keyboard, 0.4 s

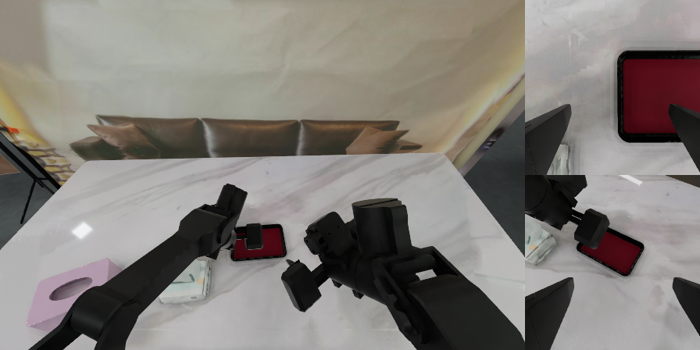R 87 411 202, -42 70 58, 81 0 58, 85. L -99 557 303, -3 91 41, 100 0 8, 86. Camera 617, -1 70 71, 100 1 0

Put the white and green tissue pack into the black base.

L> r18 x1
